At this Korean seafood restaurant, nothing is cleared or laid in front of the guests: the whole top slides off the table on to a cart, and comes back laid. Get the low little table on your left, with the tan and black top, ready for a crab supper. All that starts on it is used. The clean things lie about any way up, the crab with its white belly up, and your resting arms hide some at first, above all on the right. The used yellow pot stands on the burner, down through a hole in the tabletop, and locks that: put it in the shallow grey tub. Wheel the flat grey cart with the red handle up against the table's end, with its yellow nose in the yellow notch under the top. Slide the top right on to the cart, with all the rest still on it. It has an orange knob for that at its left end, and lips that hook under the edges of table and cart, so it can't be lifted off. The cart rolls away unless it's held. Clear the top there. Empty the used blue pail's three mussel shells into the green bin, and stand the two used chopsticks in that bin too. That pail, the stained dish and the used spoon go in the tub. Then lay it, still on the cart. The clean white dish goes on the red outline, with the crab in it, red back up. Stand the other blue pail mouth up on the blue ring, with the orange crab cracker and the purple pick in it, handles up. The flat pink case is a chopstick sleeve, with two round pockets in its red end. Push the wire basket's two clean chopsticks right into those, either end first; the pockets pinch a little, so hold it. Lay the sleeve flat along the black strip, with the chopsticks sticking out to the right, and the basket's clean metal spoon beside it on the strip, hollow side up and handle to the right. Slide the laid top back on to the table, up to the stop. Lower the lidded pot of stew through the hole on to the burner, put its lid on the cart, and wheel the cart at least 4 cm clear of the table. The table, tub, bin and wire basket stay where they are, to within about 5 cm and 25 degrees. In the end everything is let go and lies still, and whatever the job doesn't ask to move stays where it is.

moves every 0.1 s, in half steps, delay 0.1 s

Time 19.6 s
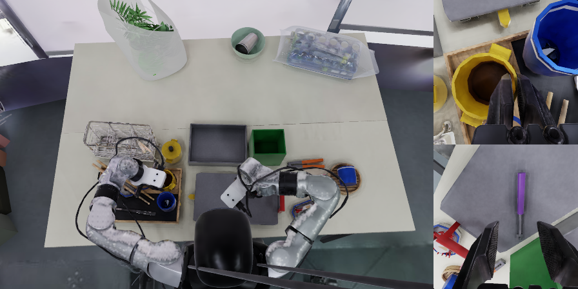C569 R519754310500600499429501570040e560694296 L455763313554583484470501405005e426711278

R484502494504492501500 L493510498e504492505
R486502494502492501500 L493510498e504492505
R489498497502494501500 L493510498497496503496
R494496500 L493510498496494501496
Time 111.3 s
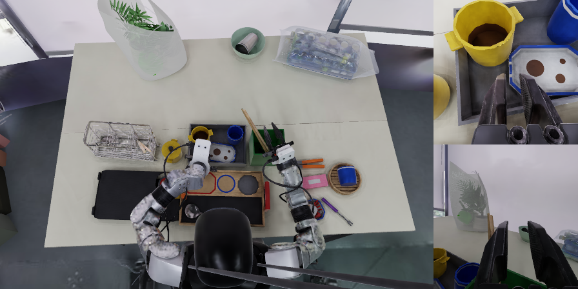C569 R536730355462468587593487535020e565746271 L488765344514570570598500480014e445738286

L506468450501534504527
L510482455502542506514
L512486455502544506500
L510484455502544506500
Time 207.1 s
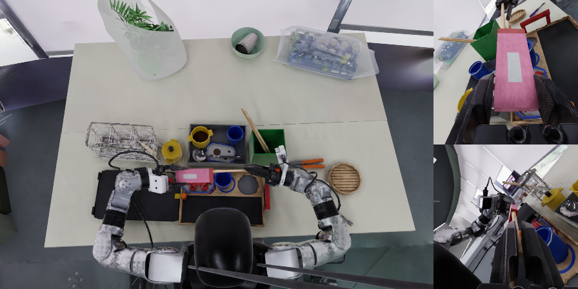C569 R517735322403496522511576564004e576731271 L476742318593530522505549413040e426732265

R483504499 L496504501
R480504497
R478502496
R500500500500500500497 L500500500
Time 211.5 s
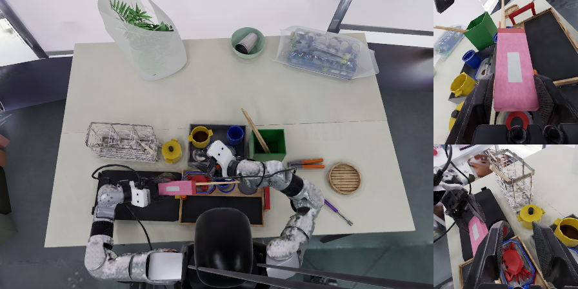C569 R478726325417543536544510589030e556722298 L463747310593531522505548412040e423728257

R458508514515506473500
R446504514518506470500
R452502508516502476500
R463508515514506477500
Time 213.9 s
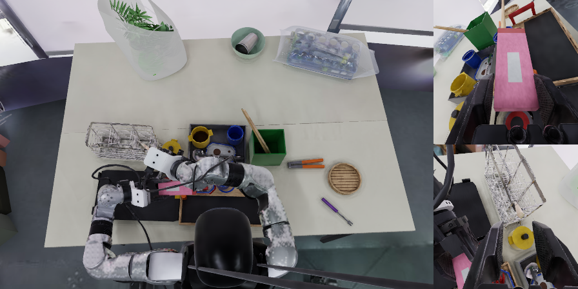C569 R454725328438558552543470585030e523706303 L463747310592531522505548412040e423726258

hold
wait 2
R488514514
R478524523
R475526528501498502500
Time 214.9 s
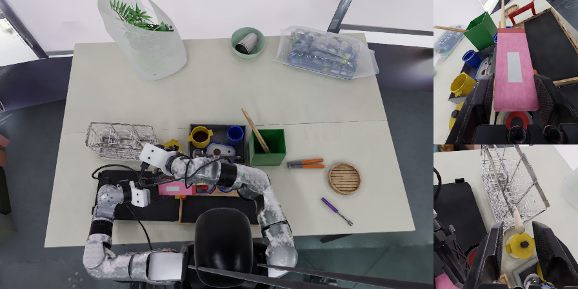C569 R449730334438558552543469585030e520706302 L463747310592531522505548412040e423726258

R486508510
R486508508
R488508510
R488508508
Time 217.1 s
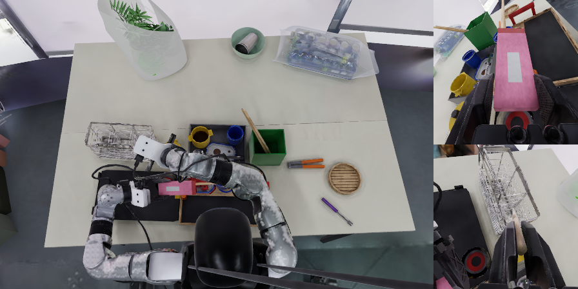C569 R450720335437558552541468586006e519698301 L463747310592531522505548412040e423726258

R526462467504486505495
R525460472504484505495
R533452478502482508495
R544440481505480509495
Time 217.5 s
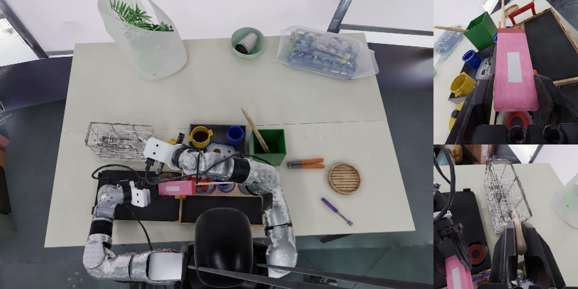C569 R456711331430553548534465587006e528696303 L463747310592531522505548412040e423726258

R530458483502482506495
R534462488493482511495
R547458496484482517495
R543460506486488517495
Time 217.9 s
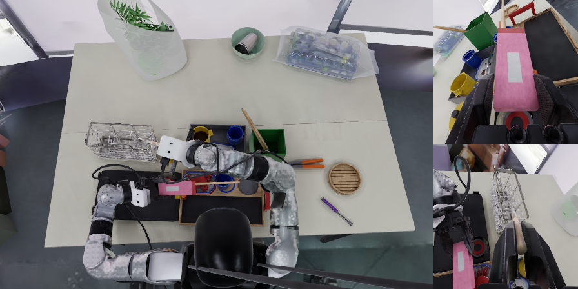C569 R464703329422549539527470592006e537694303 L463747310592531522505548412040e423726258

R537480504478492517495
R537492504466494520495
R547494511459498525495
R548494507457496525495
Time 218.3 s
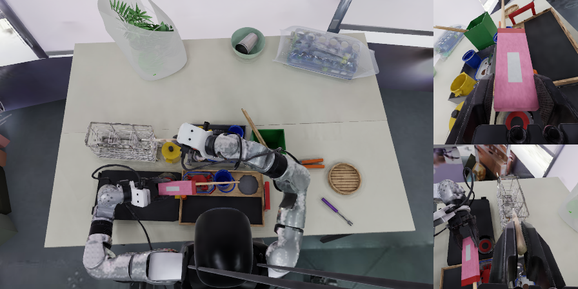C569 R472700331416546529527487596006e545696302 L463747310592531522505548412040e423726258

R552496505458496527495
R556500504457496530495
R561506501459498531495
R564508498460498533495
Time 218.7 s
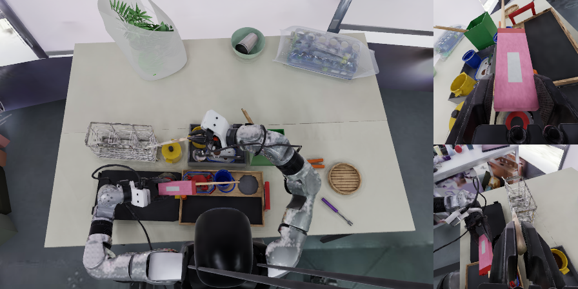C569 R482702333410538519527516595006e554701301 L463747310592531522505548412040e423726258

R567512495464500532495
R568514490467498531495
R551508489478498523495 Le497490505
R550506485480500525495 L510498512499500498490e499496511
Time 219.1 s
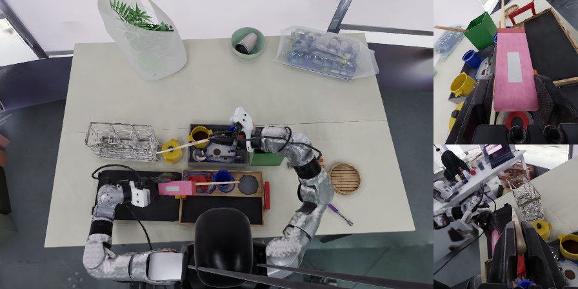C569 R495706333405528515525539588006e563709296 L463747310592531522505548412040e423726258

R558510483478500525495 L519496522501498496490
R562512484478502525495e534542467 L522498525498496494490
R563508479482502524495e531540464 L519504522
R567508474484502524495 L521504521497498497490
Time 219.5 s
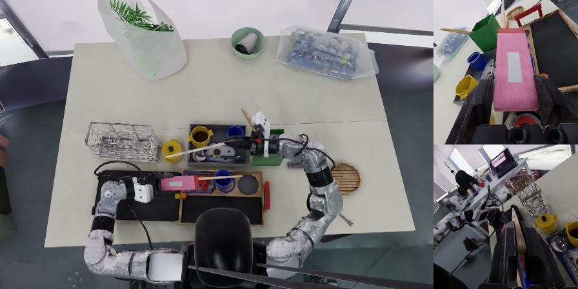C569 R505710331402516514521554581006e570715290 L466746314593528524508548413040e423727261

R576512473485506521495 L523502522
R550502479490502515495 L517504516
R547500476491502517495 L509506508
R554510469489502518495 L504506501
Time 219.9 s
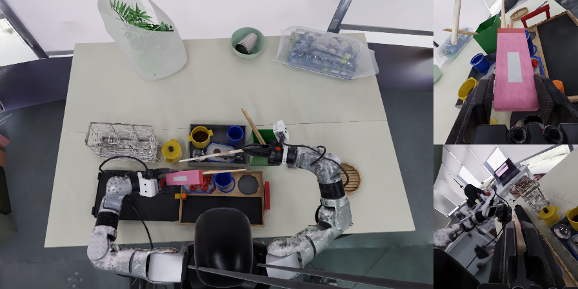C569 R516713328402509517519562576006e575719281 L469745317593527525509548413040e424728263

R569520465487504519495 L502504499
R546504472494502514495e513520465
R546510472495502512495e510520464
R550524464493502511495
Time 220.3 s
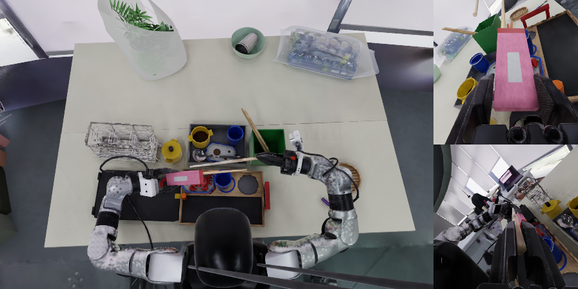C569 R526717323402501519515569571006e579722273 L469746317593527525509548413040e424728263

R561536459488504510495
R543518469496502507495
R540522473498502507495
R540530473495502506496
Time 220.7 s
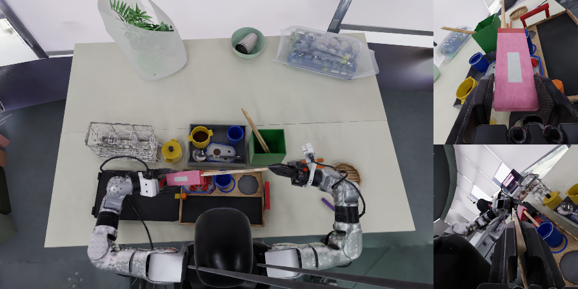C569 R535723317402498521513574566006e581724266 L469746317593528524509548412040e424728263

R543538475493504506495
R537530478493502506495
R521528492
R509526503
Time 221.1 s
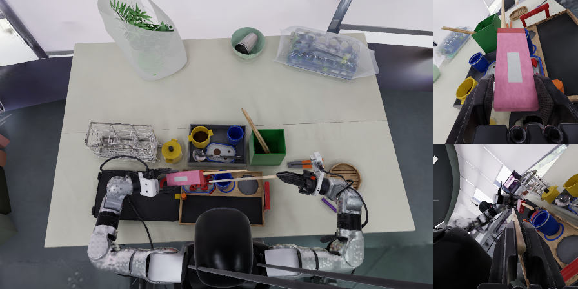C569 R541728314403496523512576564006e581726262 L469746317593528524509548412040e424728263

R500528508
R500524508
R502522506
R501520504
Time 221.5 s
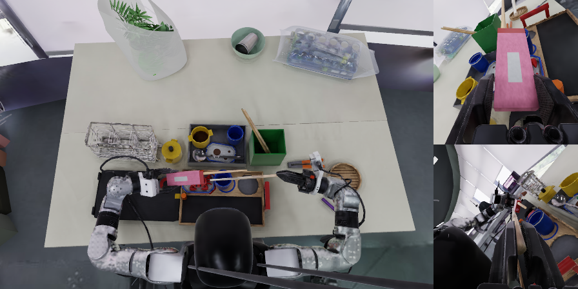C569 R540731316403496523512576564006e580727264 L469746317593528524509548412040e424728263

R501522504
R501520504
R500516500
R501510498
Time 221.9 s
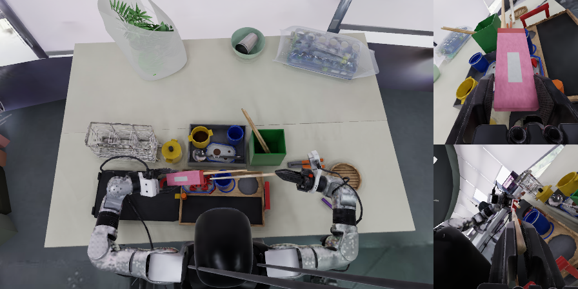C569 R540734318403496523512576564006e579728265 L469746317593528524509548412040e424728263

R501506496
R503506495
R502506493
R502504493
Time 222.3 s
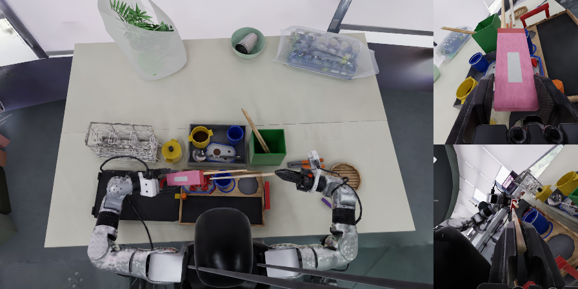C569 R540734318403496523512576564006e579728266 L469746317593528524509548412040e424728263

R501504496
hold
hold
hold
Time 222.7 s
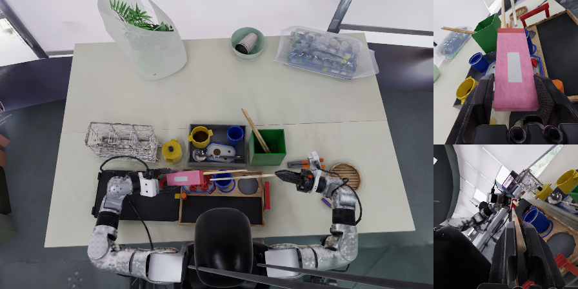C569 R540735317403496523512577563006e579729265 L469746317593528524509548412040e424728263

hold
L506498500
L511494501501498498490
L515494500
L510496499
L504500499
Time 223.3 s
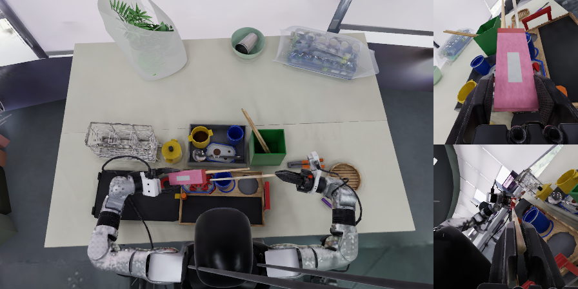C569 R540735317403496523511577563006e579729265 L471745317593526525510548413040e424728263

hold
hold
hold
hold
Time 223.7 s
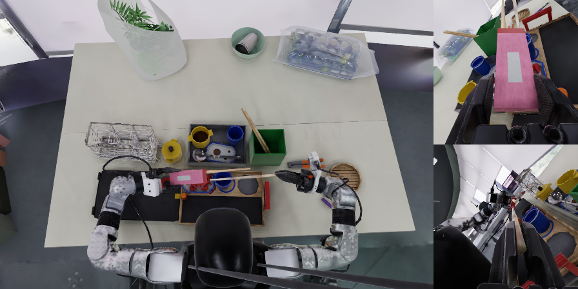C569 R540735317403496523511577563006e579729265 L471745317593526525510548413040e424728263

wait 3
L499498498
L499496496499498502490
L504494499
L511492501
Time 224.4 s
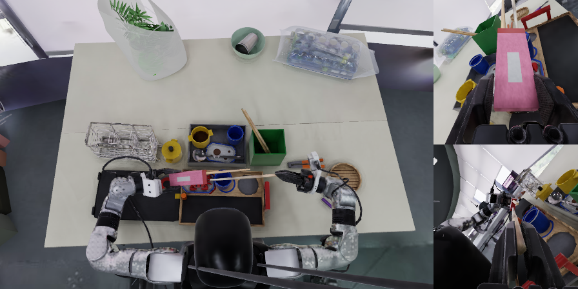C569 R540735317403496523511577563006e579729265 L471745316592528526510547412040e424727263

L513492502
L515494502
L515496502
L517496501
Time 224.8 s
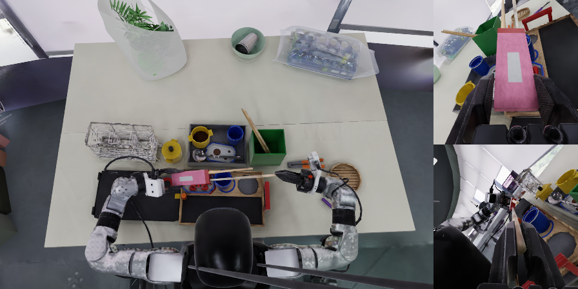C569 R540735317403496523511577563006e579729265 L474744317592528526511547412040e423726262

L515496502
R494500500 L509496502
R489502499 L504496501
R487502500 L502496501
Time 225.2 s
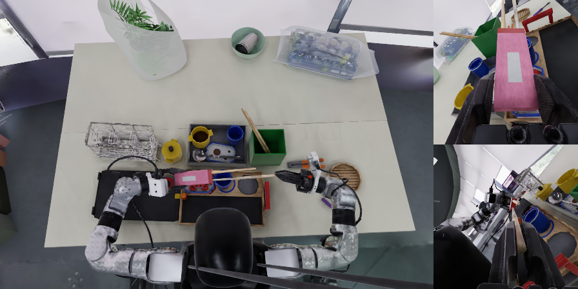C569 R539735317403496523511577563006e579729265 L475744317592528526511547412040e423726263

R486504502 L502496501
R487506504501500502496 L501496502
R487506504 L501496502
R485506505501500504496
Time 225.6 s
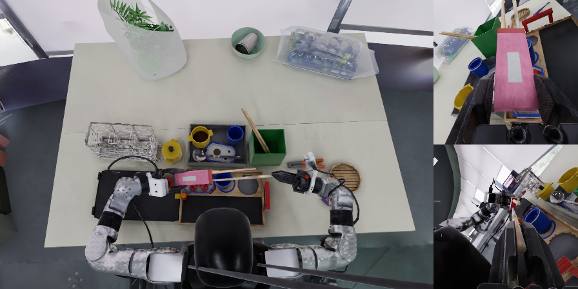C569 R537736317403495522510577563006e579730265 L476744317592528526510547412040e423726263

R483508505501498504496
R483508505e498502507
R485508505501498502496e498500507
R485508505499500504495
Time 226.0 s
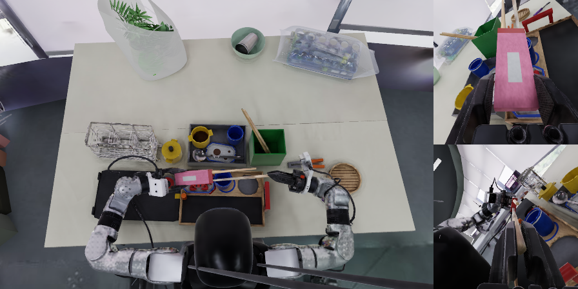C569 R535737317402493521508577563006e578731266 L476744317592528526510547412040e423726263

R485508505
R485508505499498504496
R482506503
R485508505501498504496
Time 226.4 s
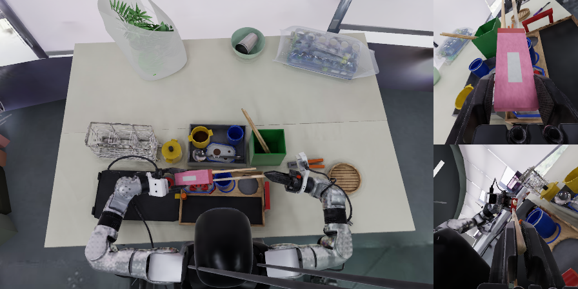C569 R532738318403490520505578562006e577733266 L476744317592528526510548413040e423726263

R484508503
R482508503
R482506503501498502496
R482504501
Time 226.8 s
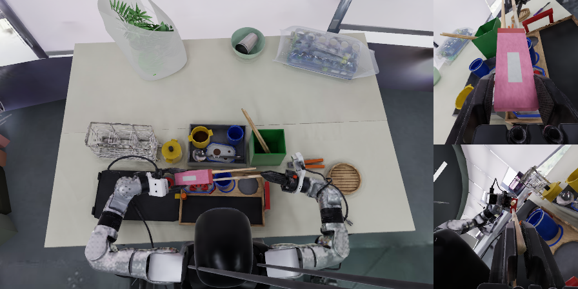C569 R529739318403489520503578562006e576734267 L476744317592528526510548413040e423726263

R482504501
R484502501
R481502499
R481502499
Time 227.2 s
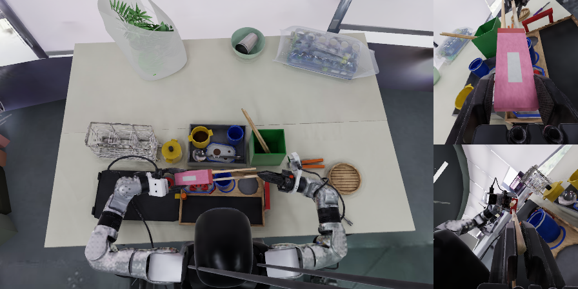C569 R527739318403488519503578562006e575735267 L476744317592528526510547413040e423726263

R481502499
R480502497
R479502498
R480500497
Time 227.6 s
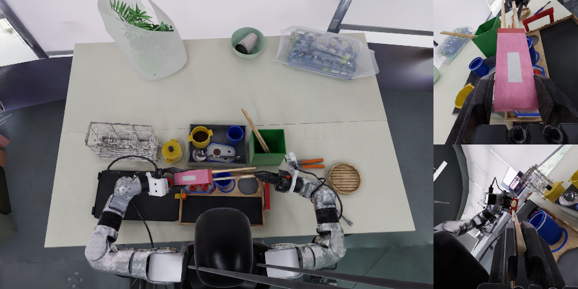C569 R525740318403489520504578563006e575736267 L475744317592528526511547412040e423726263

R480500496500500500495
R478500496499500498496
R480498496
R480498496501500498496
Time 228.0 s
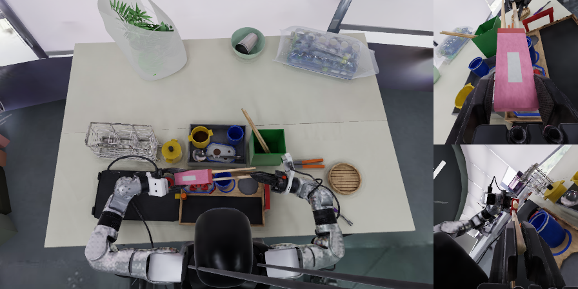C569 R522740318403490520505578563006e574737266 L475744317592528526511547412040e423726263

R480498496501502496496
R480498496
R482498497500502494496
R482498497500504494496
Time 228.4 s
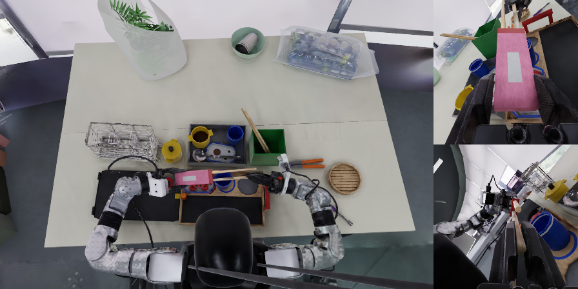C569 R519739317402492520507577563006e574738266 L476744317593528526510548413040e423726263

R482500497500504494496
R483502499
R481502499
R484504501
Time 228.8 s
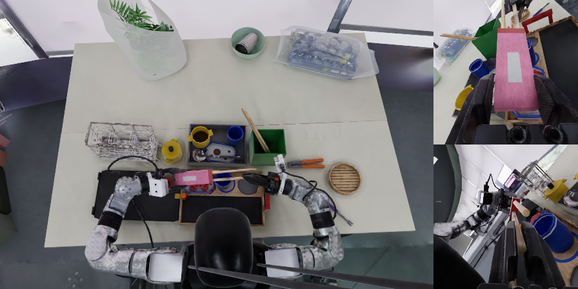C569 R516739317403494522510577563006e574738265 L476744317593527526510548413040e423726263

R481504499
R481504499
R479504498
R500500500500500500496 L500500500500500500490
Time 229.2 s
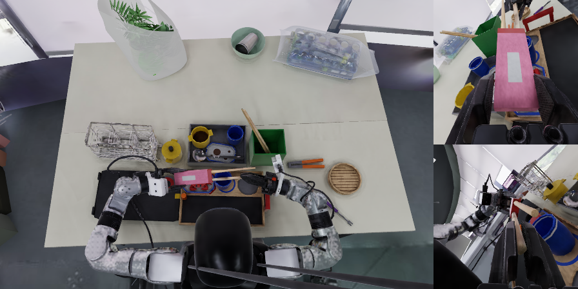C569 R515739317403495523511577563006e573739265 L475744317592529527511547412040e423726263

R500500500 L500500500
hold
hold
hold
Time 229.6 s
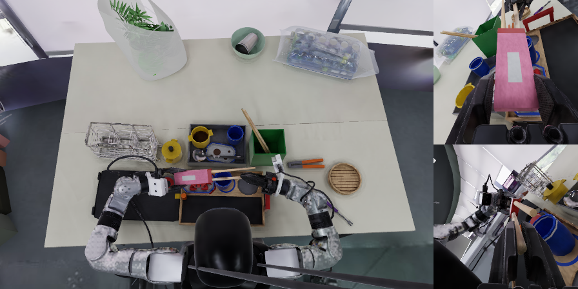C569 R515739317403494523511577563006e573739265 L475744317592528526511547413040e423726263

R498502501
R498504501499500498514
R498502501499500498508
R521496502500500500505
R544490501
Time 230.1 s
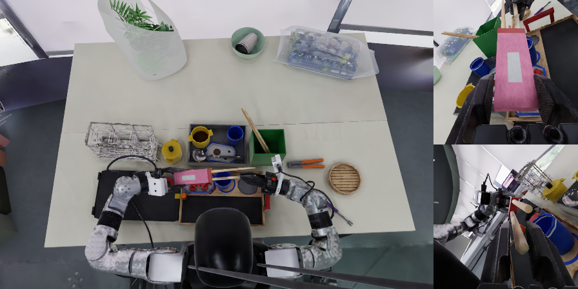C569 R515739317403495523511577562014e574738265 L475744317592528527511547413040e423726263

R570486504
R581484505
R559488503
R546482522505514496534 L478490482488502503490
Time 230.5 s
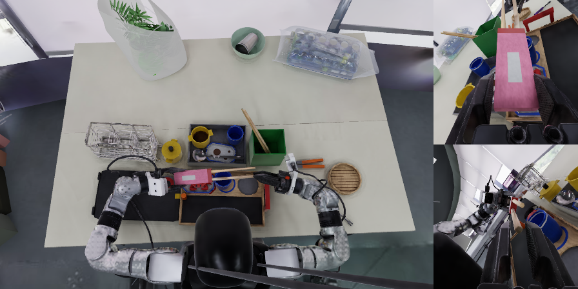C569 R527738317403495523511577562014e577734265 L475744317592528526511547413040e423724262

R542472537508526491534 L456480463479504508490
R539470541509526489520 L455474461479504506490
R543462546512528490500 L463472459478506502490
R549460552513532488500 L463474453474506504490
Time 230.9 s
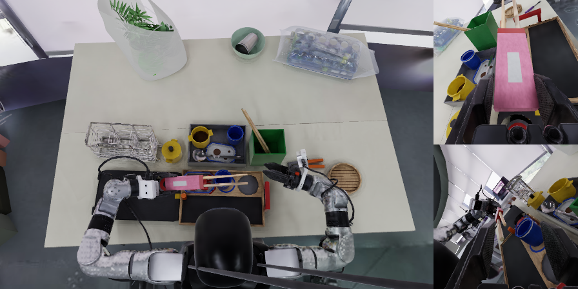C569 R533734324407501536525574563047e578731264 L467742311591536520507535407040e421717259

R540464542510526491500 L473480464480504504490
R540462544512528490500 L500496465482506503490
R546458551514532490500 L519516459478506504490
R539462541512526490500 L518520463481504506490
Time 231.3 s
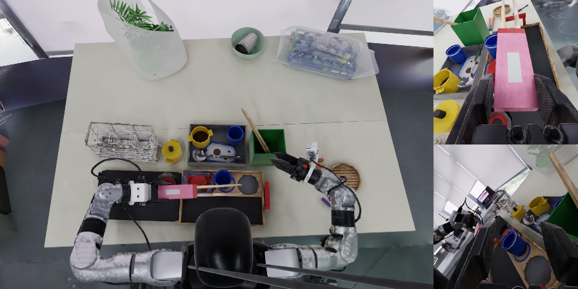C569 R540730332414506551541568561047e579728265 L465742303590542511503521402040e420710256

R539462541512526492500 L531528470482504503490
R542460544512528490500 L544538472482504503490
R542460544512528490500 L545548468481504508490
R544458543512528490500 L545556464478504511490
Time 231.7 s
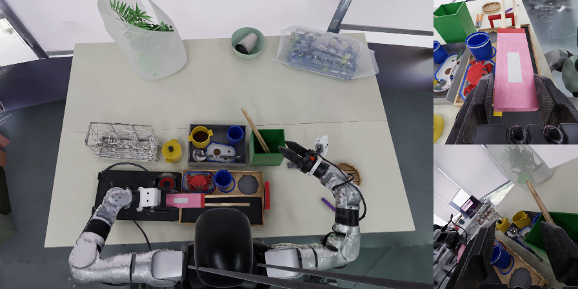C569 R546725339424509564555561557047e580726266 L472746298590544505500511401040e420710256

R547458545514530490500 L549558462478504509490
R544460541514528490500 L545554464479504508490
R550458543511532488500 L523538472486504508490
R560456549511538488500 L508522483493502506490
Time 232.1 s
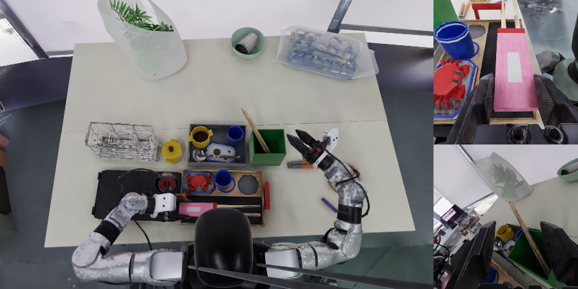C569 R553720346436510576567554550047e580724268 L480754293588547499498501400040e420714257

R548464536510528491500 L500512492
R553468532508530493500 L500508494
R567468534508538491500 L500506494
R554470526507530494500 L500506494
